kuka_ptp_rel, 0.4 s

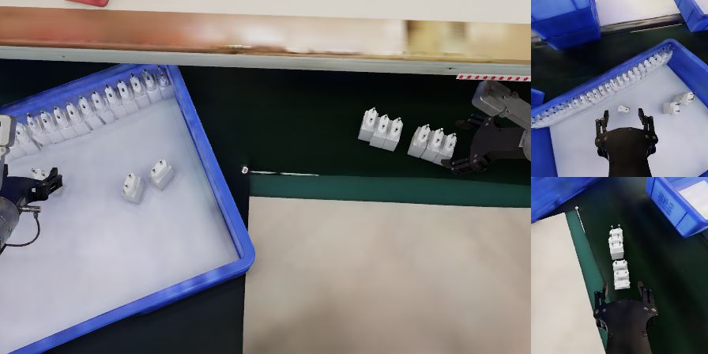R joints 61 48 -80 -46 41 -2 61, 539 -297 56, 25 62 -74, 93 -36 1, 70. L joints 17 61 -7 -116 -73 48 26, 435 401 129, 67 6 -74, -1 -100 -9, 70. Camera 120 17 1102, 32 1 -95, 3 -100 0

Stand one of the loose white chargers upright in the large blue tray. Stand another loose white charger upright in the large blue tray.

R: PTP_REL {A1 -1.85, A2 -4.65, A3 -0.26, A4 7.54, A5 0.00, A6 -3.95, A7 0.41}
R: GRIP(29.9)
L: GRIP(70.6)
